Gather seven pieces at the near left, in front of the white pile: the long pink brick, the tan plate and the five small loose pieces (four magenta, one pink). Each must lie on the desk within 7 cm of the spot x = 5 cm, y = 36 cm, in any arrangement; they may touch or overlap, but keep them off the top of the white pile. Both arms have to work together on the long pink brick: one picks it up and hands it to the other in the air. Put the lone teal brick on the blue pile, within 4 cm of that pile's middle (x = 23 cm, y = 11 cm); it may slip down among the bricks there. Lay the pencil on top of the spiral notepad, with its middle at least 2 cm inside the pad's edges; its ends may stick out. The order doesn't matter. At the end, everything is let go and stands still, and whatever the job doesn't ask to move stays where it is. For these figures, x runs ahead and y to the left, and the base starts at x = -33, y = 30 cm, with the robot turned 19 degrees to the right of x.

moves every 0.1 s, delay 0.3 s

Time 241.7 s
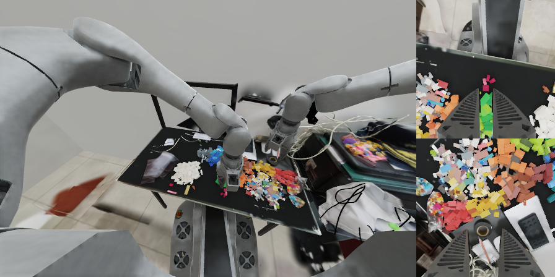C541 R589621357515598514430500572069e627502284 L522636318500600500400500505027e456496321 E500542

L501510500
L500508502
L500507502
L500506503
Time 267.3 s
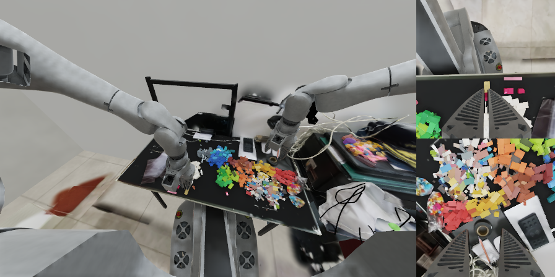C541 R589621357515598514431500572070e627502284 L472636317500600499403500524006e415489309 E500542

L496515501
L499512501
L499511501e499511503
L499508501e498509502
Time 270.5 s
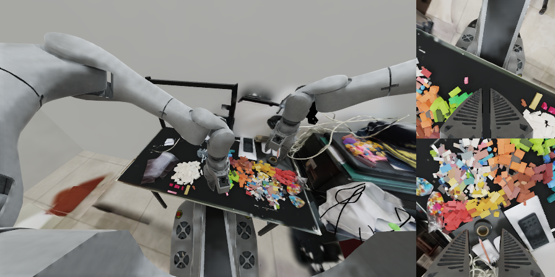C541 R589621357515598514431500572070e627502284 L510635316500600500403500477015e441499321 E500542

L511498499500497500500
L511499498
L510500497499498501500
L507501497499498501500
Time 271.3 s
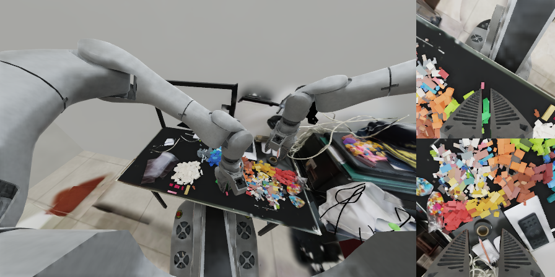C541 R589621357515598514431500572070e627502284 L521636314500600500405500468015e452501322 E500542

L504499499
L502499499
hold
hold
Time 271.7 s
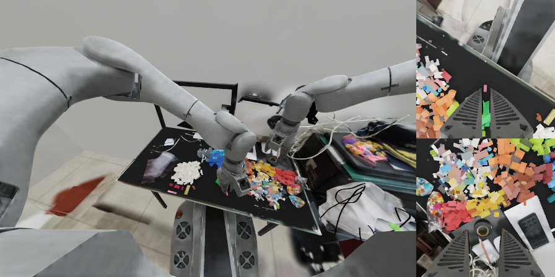C541 R589621357515598514431500572070e627502284 L523636313500600500406500467015e455501322 E500542

hold
hold
hold
hold
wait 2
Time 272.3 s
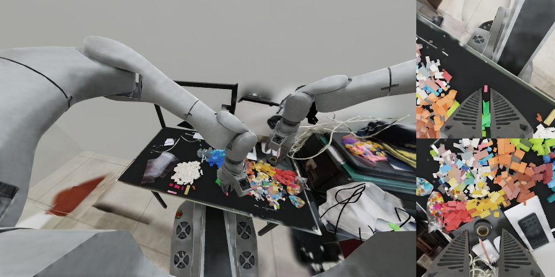C541 R589621357515598514431500572070e627502284 L523636313500600500406500466015e455501322 E500542

L501506500500504500507
L501512499500508500507
L501515499500506500505
L501514499
L500511499
L500508498
L500507499
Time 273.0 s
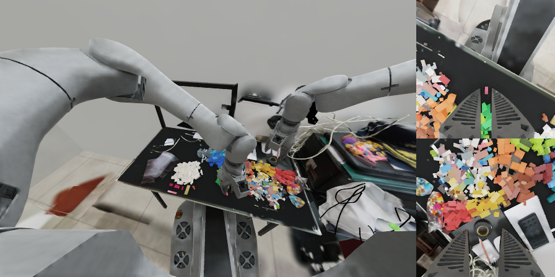C541 R589621357515598514431500572070e627502284 L524640313500600500404500472021e457502322 E500542

L500506499
L500504499
L500503499
L499503500500501500495
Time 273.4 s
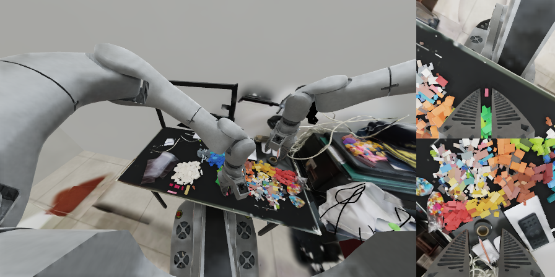C541 R589621357515598514431500572070e627502284 L524642313500600500404500472021e457504322 E500542

L499502500500501500495
L500501500500501500494
L500501500500500500494
L500501500500500500495
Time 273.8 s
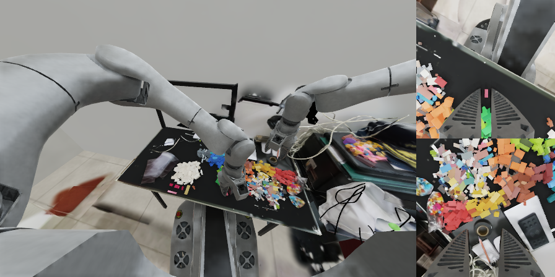C541 R589621357515598514431500572070e627502284 L524643313500600500404500473015e458504322 E500542

L500501500500500500495
L500500500500500500495
L500500500500500500495
L500500500500500500495
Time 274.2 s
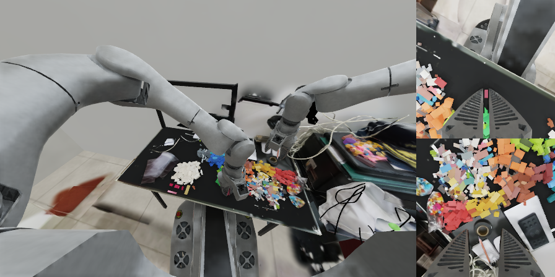C541 R589621357515598514431500572070e627502284 L524643313500600500404500473007e458504322 E500542

L500500500500500500495
L500494500500500500507
L500488500
L500480500
L499477500
L499485501
L498494500
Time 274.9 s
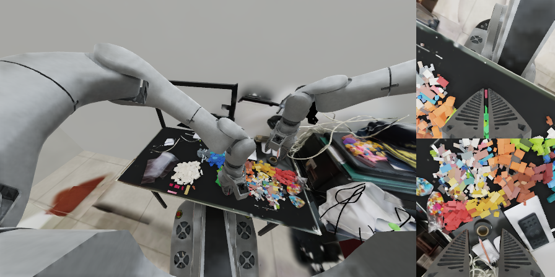C541 R589621357515598514431500572070e627502284 L524640313500600500404500473005e457502322 E500542

L498498498
L499498498
L499498499
L499498499
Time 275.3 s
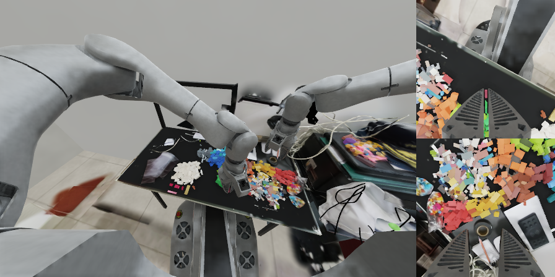C541 R589621357515598514431500572070e627502284 L524636313500600500404500473006e456500322 E500542

hold
hold
hold
hold
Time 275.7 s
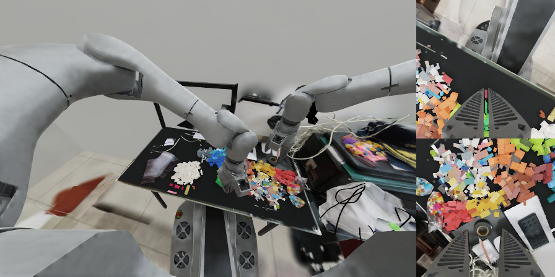C541 R589621357515598514431500572070e627502284 L524636313500600500404500473006e455499322 E500542

L485500500500504500500
L470500501500507500500
L470499503500507500500
L471498504500508500500
L467499504501509499500
L464499504501509499500
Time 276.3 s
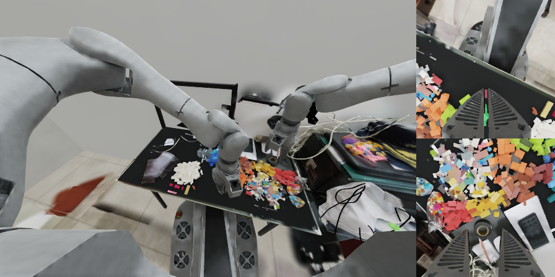C541 R589621357515598514431500572070e627502284 L516636312499600499402499479006e450497321 E500542

L479498503500505500500
L479498503500505500500
L470499503500508500500
L463499503500509499500
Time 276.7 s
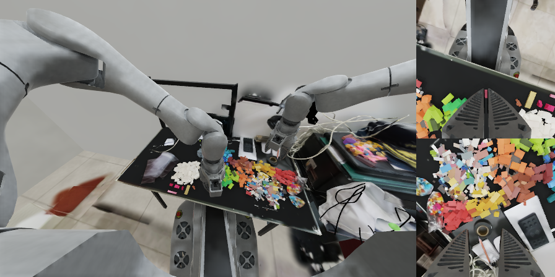C541 R589621357515598514431500572070e627502284 L503636313499600499401499489006e440493319 E500542

L480498503501506499500e478496493
L479498503501506499500
L471499502500508500500
L463499501500509500500
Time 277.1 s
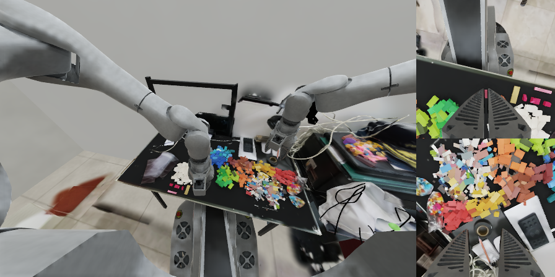C541 R589621357515598514431500572070e627502284 L492636314499600499400499499006e431489316 E500542

L479498503500505499500
L479498502500505499500
L470500504501508500500
L465499504500508500500
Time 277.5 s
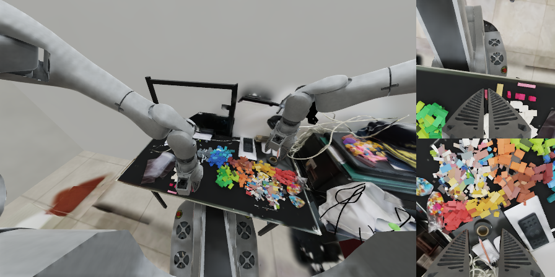C541 R589621357515598514431500572070e627502284 L480635314499600499400499510006e421487312 E500542

L474505503500507500500e479503489
L480512504501505500500e485510495
L488516500
L495515499
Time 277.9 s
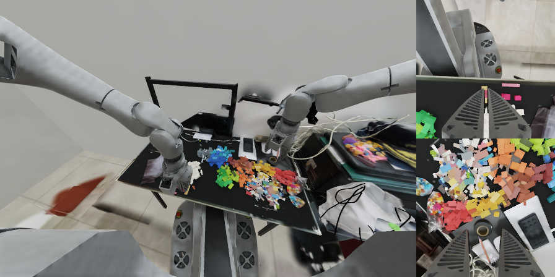C541 R589621357515598514431500572070e627502284 L469636315500600500402500520006e415486308 E500542

L498512499
L498510500
L499508500
L498506501
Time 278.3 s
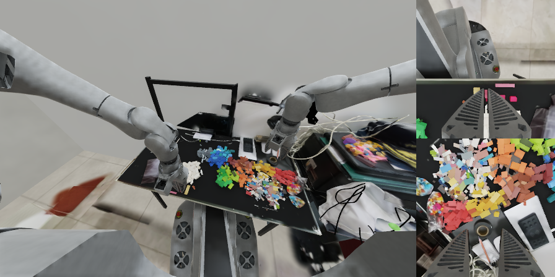C541 R589621357515598514431500572070e627502284 L466640315500600500402500522006e412489307 E500542

L498504501
L498504501
L499503500500500500514
L499503501500500500509
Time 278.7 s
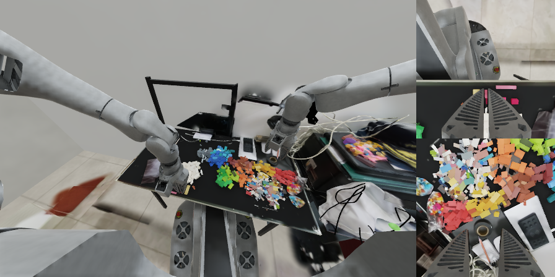C541 R589621357515598514431500572070e627502284 L466642315500600500402500522006e413490308 E500542

L498503501500500500505
L498502501
hold
hold
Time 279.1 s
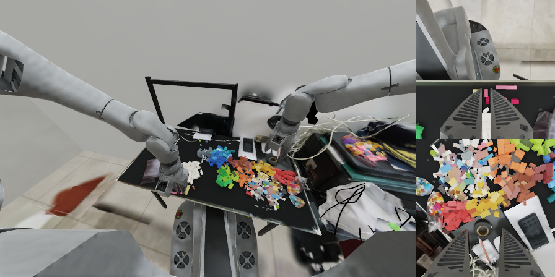C541 R589621357515598514431500572070e627502284 L466642315500600500402500522015e413490308 E500542

L500489501
L499477501
L498463512500500500540
L497457522500500500540
L496458532501500500531
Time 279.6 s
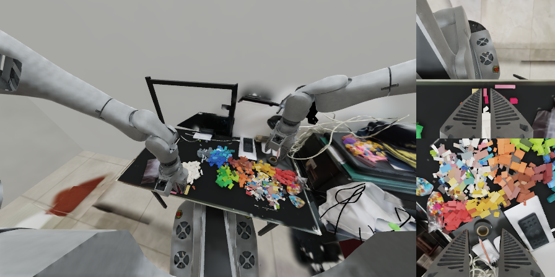C541 R589621357515598514431500572070e627502284 L465639315500600500402500522015e412487306 E500542

L495461533501500500512e495482486
L497476520501500500506e495491491
L499491506
L500498500
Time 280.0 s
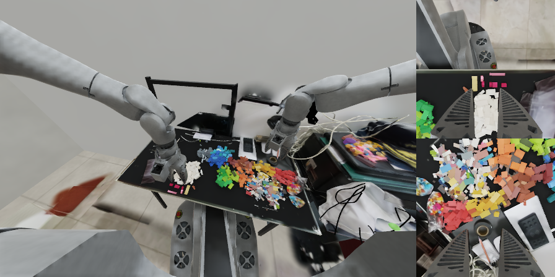C541 R589621357515598514431500572070e627502284 L464624325499600499403500522060e411480302 E500542

L500498499
L500498499
hold
hold
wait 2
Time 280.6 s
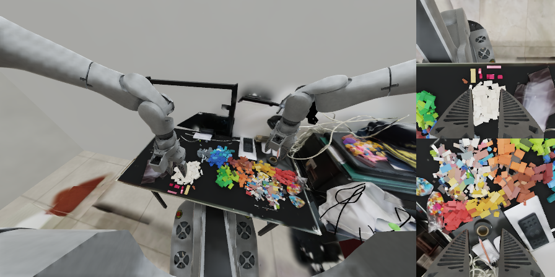C541 R589621357515598514431500572070e627502284 L464622326499600500403499522061e410478300 E500542

hold
hold
hold
hold
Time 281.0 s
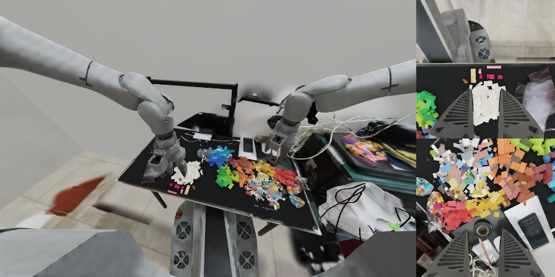C541 R589621357515598514431500572070e627502284 L464622326500600500402500522061e410478300 E500542

hold
hold
hold
hold
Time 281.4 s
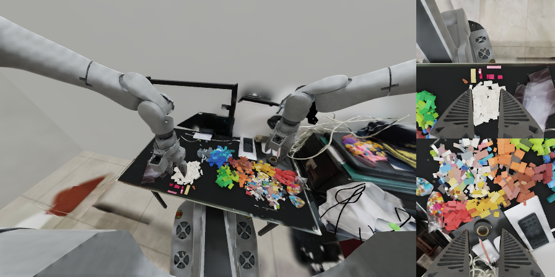C541 R589621357515598514431500572070e627502284 L464622326500600500402500522061e410478300 E500542

hold
hold
hold
hold
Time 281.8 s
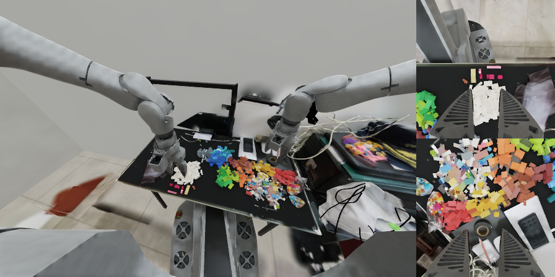C541 R589621357515598514431500572070e627502284 L464622326500600500402500522061e410478300 E500542

done
